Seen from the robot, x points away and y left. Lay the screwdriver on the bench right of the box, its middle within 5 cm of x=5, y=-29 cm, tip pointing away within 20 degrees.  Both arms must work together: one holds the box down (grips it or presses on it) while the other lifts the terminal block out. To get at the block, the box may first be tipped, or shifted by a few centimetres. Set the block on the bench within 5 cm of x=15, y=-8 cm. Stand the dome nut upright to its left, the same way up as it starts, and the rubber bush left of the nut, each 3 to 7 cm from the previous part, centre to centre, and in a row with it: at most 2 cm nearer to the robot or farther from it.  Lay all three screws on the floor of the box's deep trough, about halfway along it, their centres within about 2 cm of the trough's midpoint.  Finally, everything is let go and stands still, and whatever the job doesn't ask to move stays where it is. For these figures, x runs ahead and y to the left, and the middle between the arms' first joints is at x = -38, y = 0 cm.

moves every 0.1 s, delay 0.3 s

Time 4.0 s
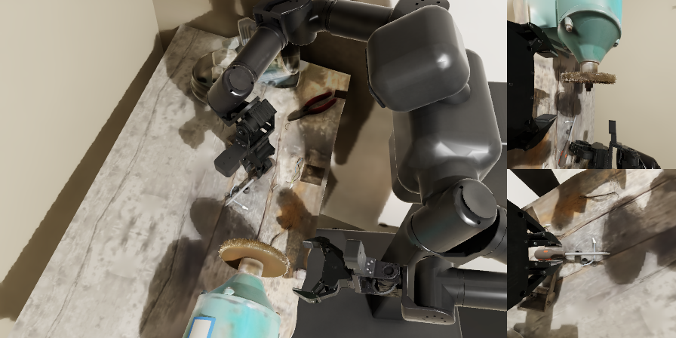C557 R501775426500600500424500565028e528701489 L518761354407526526526498597107e650718326

R501510501
R501508500e498494498
R500508500e497491498
R498508503
R499508502
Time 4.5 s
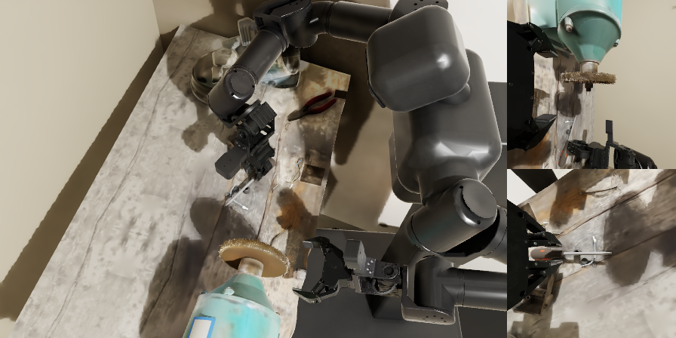C557 R501778426500600499424501565028e528703489 L518761354407526526526498597107e650718326

R500508500
R501508500e498495497
R500507500e497492498
R498504502
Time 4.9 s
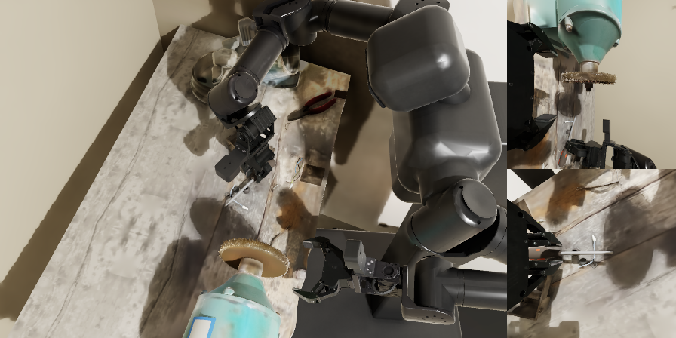C557 R501781427500600500424500565028e528701489 L518761354407526526526498597107e650718326

R499502501
hold
hold
hold
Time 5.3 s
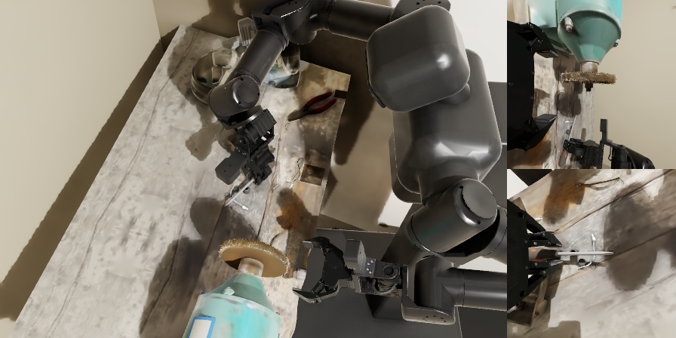C557 R501784426500600500424500565028e528700489 L518761354407526526526498597107e650718326

R500500501501500499481
R500500501501500499481
R500500500500500500488
R500500500500500500491
R500500500500500500491e499495500
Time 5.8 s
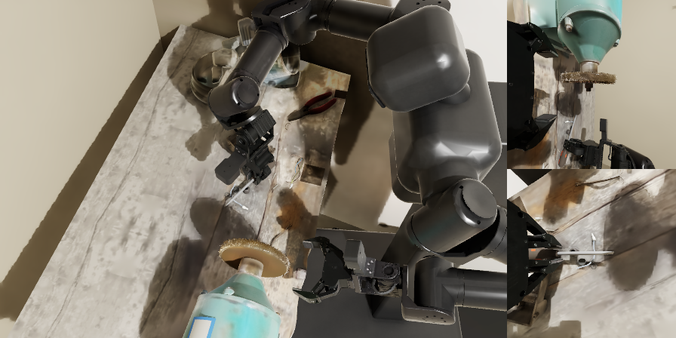C557 R501784426500600500424500565021e527700488 L518761354407526526526498597107e650718326

R500500500500500500491
hold
hold
R500485501 L503503513500503501460
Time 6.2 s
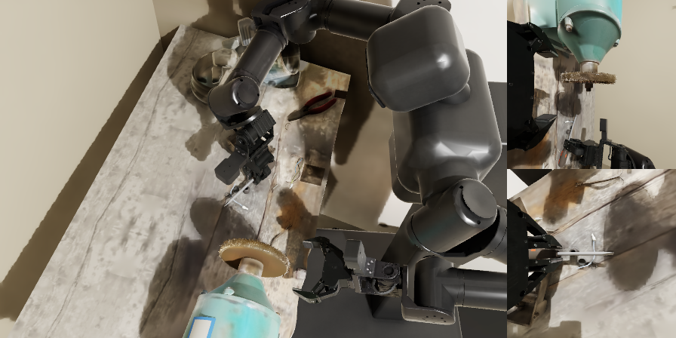C557 R501784426500600500424500565019e527699488 L518761354407526526526498597107e650718326

R500470502500501500490 L506505526500506501460
R497472502 L506506523501505500460e491501475
R495480514501506500490 L506505525501505501460e487502470
R496482526501510499490 L509507534500508501460
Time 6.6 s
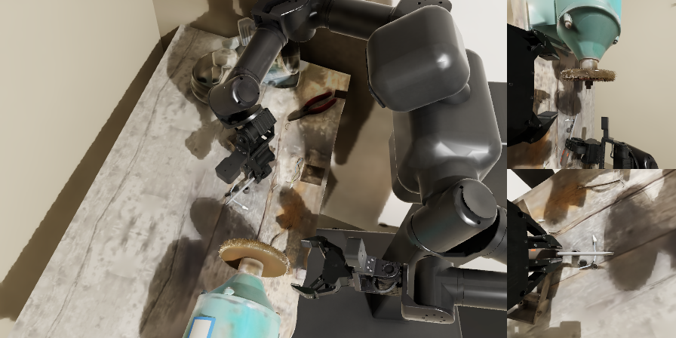C557 R501780426501600500424501565019e527697489 L519761357407525528529499596090e650718325

R493481530501512500490e509476522 L509508536501508501461
R494489531501513499490e510481521 L507507535501507501476e488512490
R494495533501513499490 L506507536501508501489e486514490
R494500534501513499490 L505506536500508501500
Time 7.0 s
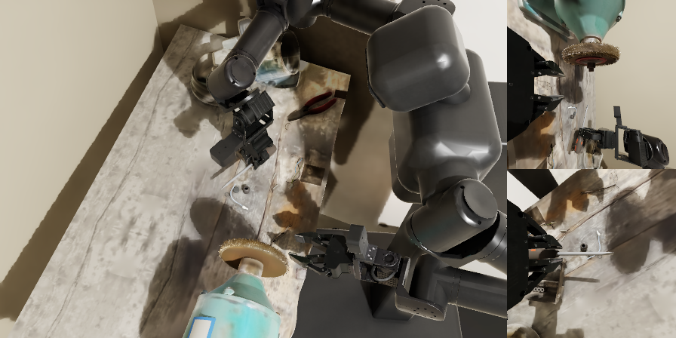C557 R500772433501600501430500572019e529690494 L522764369410524536537499593034e646720318

R494499532501514499490 L499507535500507500500
R495499533501514499490 L494506536500507500500
R495500532501513499490 L492504535500507500500
R494500532501514498490 L488503534500507499500e478527504
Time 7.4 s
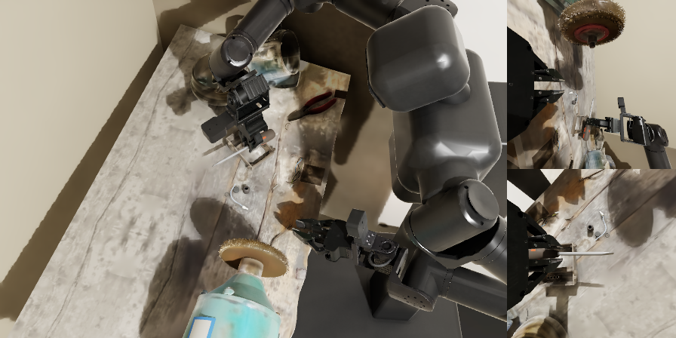C557 R498770445503600502444500583019e533686502 L524767382414523545546500589017e642725316

R494500533500515498490 L485503534500507499500e474529504
R494499533500514499490 L484501533500507500500
R494500533501514499490 L483502532500506500500
R494500532501514499490 L481502532499506499500
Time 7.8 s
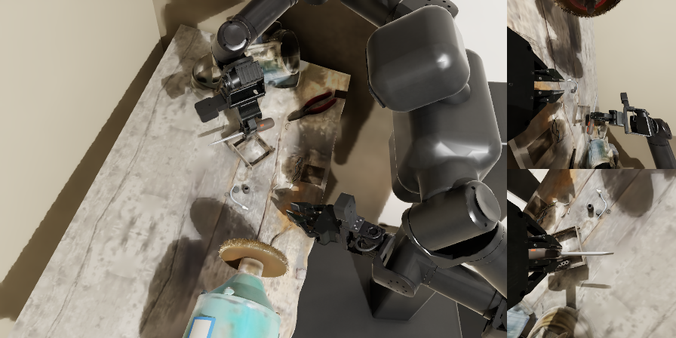C557 R496770457506600502460500592019e538685508 L521769396419525553554499584017e635735319

R494500532500514499490 L481502531499506499500e467526510
R495505532500514499490 L480500531499506500500e463525508
R494510532500514499490 L480502532498507499500
R496512530500513498490 L480501531499506499500
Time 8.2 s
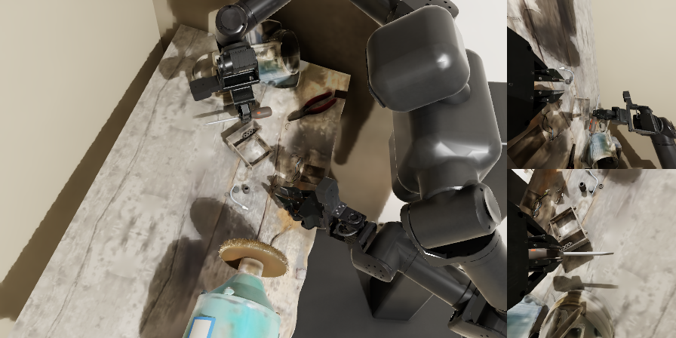C557 R493770470508600502478500598019e542685513 L514771409424527560562499579017e625745324

R498523520500508499490 L480500529499505499500
R499533509500504499490 L481502529499506499500e459516510
R501535503500502499490 L481501527499505500500e458513506
R500523501e499517498 L486501518498504501500
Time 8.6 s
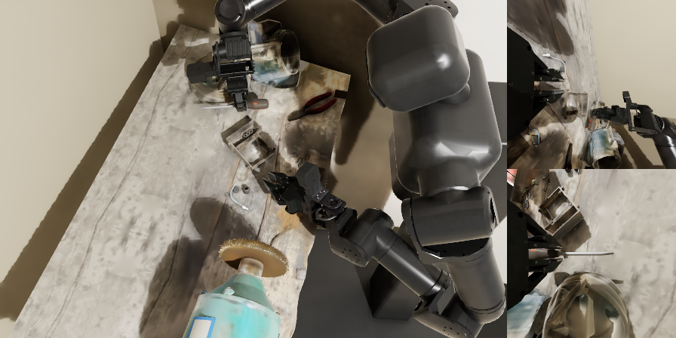C557 R491774482509600501495499600019e545686515 L507773421430530565568499573017e611754329

R500510501e502510500 L489500516499503500500
R500502499 L490501516499503499500
L491501515500503499500e474504501
L493501512e475502496
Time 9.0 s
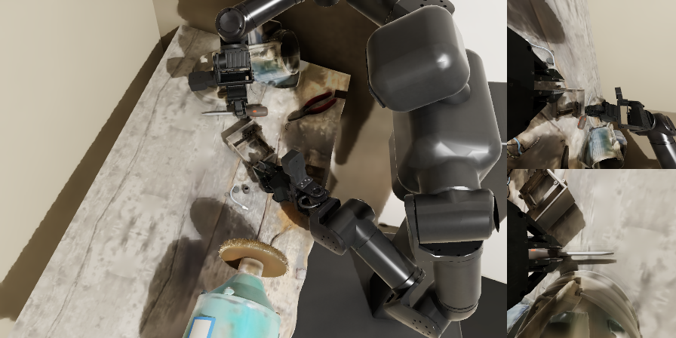C557 R491784484510600501497499600019e544692514 L501773430435532569572500569017e599758332

L493501508498502501500
L495500508
L495500507500502500500
L496501507e485500498
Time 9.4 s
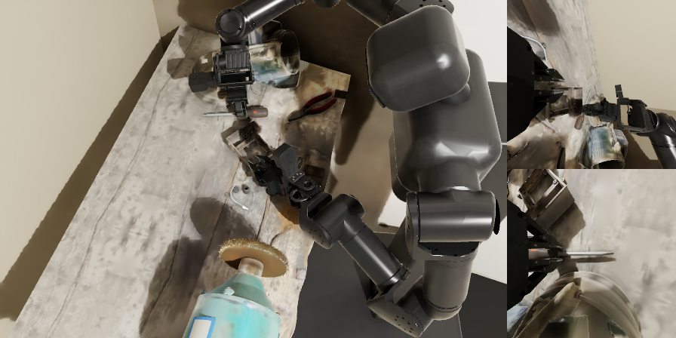C557 R491785484510599501497499600019e544693514 L498774435437533571575499567017e591760333

L496501506500501499500e483500496
L496501505
L497500503
L499500502
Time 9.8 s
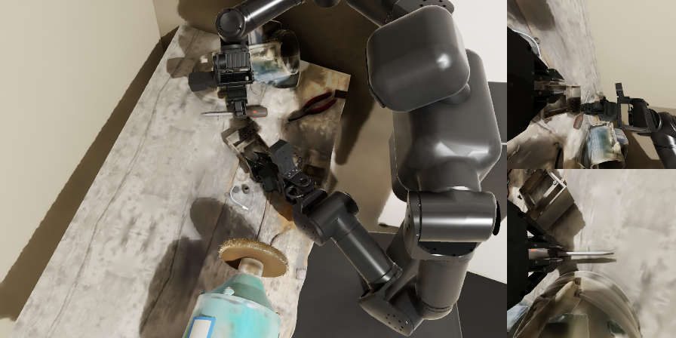C557 R491785484510600501498499600019e544693514 L496774438439533572576499565017e586760334

hold
hold
hold
hold
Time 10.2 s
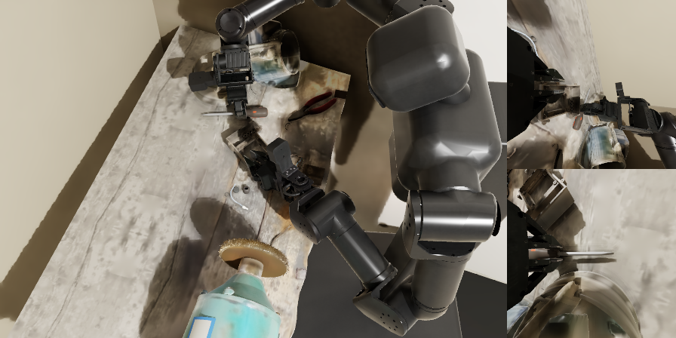C557 R491785484510600501498499600019e544693514 L496774439439534572576499565017e584760334

R500500500500501500514 L499501501
R500500500500501500514 L499502501
R500486501500500500511 L498503502
R500472501 L498503503e490499496
R497467496500495501500 L498504502e488499494
R497472492500491501500 L497504501
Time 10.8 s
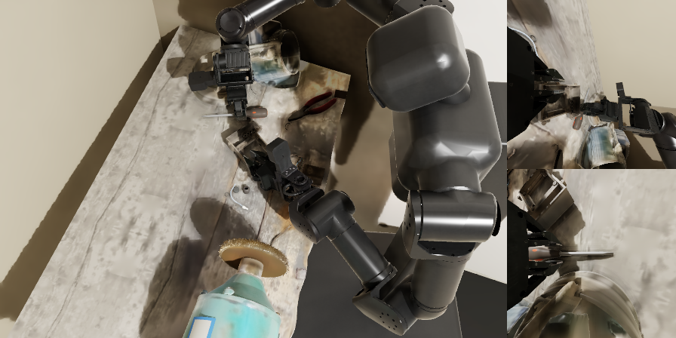C557 R491784484510599500498500600030e545692514 L495775439439534572576499565017e583760334

R498478490500491501500 L498504501499500500500
R498487493500496501500 L499502501
R497493491499493501500 L499503501
R497495489499490501500 L499504501e492498495
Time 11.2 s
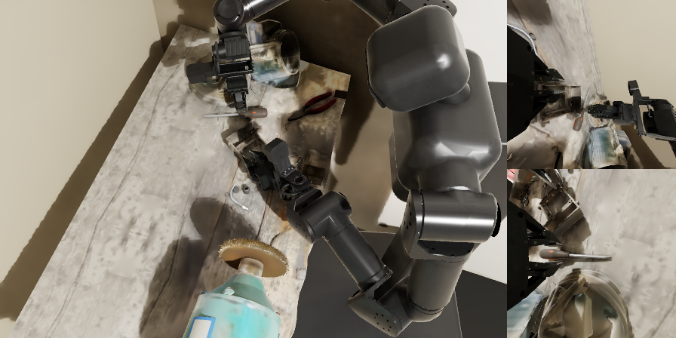C557 R491773482510600501491500600032e545687515 L494776440439534572576499565017e580760333

R497495488500490501500 L499504501e490498494
R498497493500494501500 L499503500
R498499493500494501500 L499503501
R499499493500494501500 L499504501
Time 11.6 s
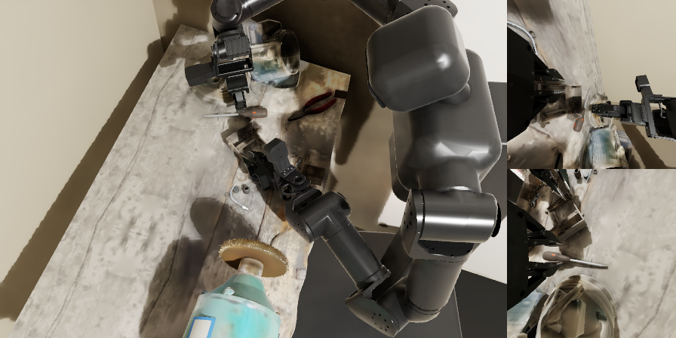C557 R490769479508600501480500598032e543686513 L494777440439534572576499565017e579759332

R499499491500493500500 L499503501
R499499492500493500500 L499503501e493498496
R498500492500494501500 L499503501e492498495
R499500494500496501500e497492497 L499503500
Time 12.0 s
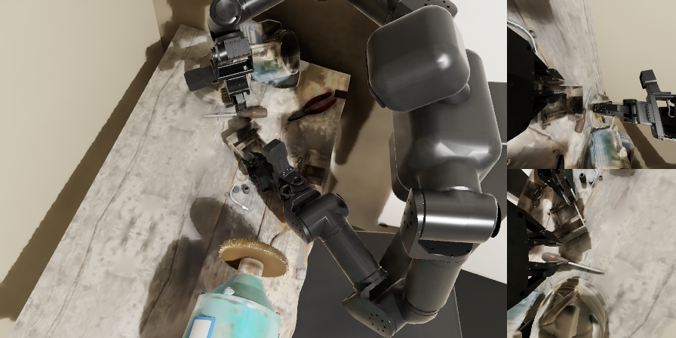C557 R490769477507600502473500596032e542686512 L494779441439535572576499565017e578759332

R500500496e498491498
R499499501
hold
hold
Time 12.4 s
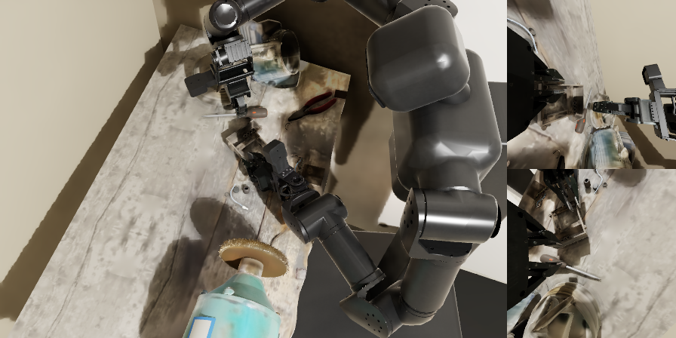C557 R489768473506600502465500594032e540685510 L494780441439534572576499565017e576759331

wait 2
Re498486497
Re496471494
R498498503e495464490
R499498503e495463487
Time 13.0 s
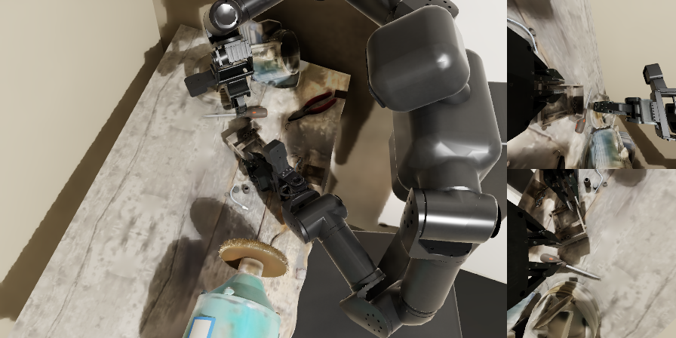C557 R489768473506600502465500594032e540683510 L494780441439534572576499565017e576759331

R498498503e496460484
R496495502e496457480
R496495505e496457476
R498497506e496458473
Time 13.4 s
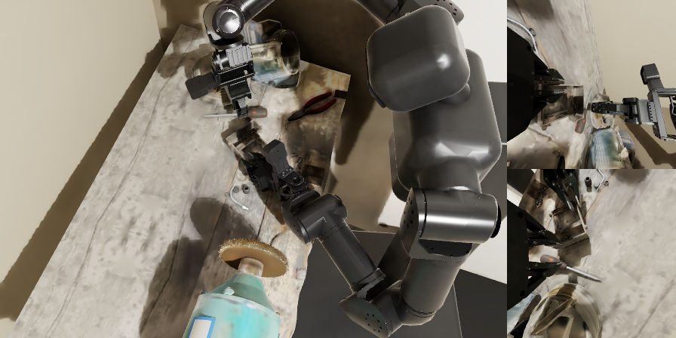C557 R490769473507600502464500593032e538673507 L494780441439534572576499565017e576759331

R498498507e497464475
R499497507
R499497506
R499499502
